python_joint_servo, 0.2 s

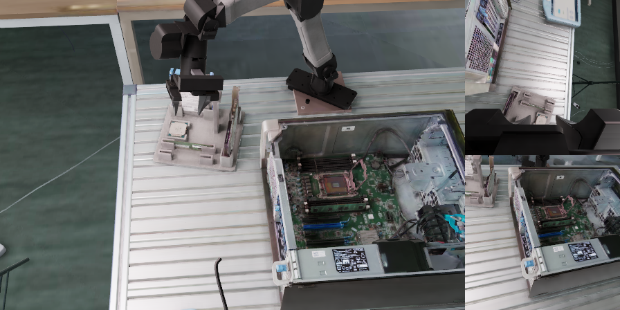R joints -31 111 108 -68 -22 -71, 382 -198 191, 45 17 -87, 65 -74 19, 54. Camera 1035 308 1119, -51 -30 -80, -50 86 0
arm.servo_j([-0.540, 1.939, 1.884, -1.185, -0.391, -1.239])
arm.gripper.move(0.054)

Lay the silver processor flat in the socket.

arm.servo_j([-0.592, 2.019, 1.881, -1.152, -0.379, -1.198])
